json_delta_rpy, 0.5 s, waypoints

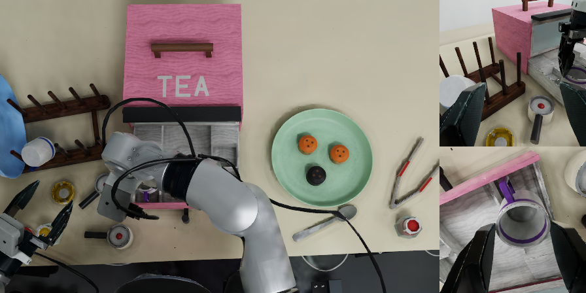R 272 87 73, 1 -1 -100, 36 93 -1, 45. L 223 227 131, 86 -47 -17, -48 -88 -1, 62. Camera 93 -53 930, 27 1 -96, 4 -100 0

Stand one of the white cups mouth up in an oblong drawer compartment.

{"right": {"position": {"x": -1.5, "y": 1.4, "z": -16.4}, "rotation": {"roll": 0.3, "pitch": 0.3, "yaw": 0.1}, "grip": 0.00}, "left": {"position": {"x": 0.3, "y": -0.1, "z": 0.0}, "rotation": {"roll": 0.0, "pitch": -0.1, "yaw": 0.1}}}
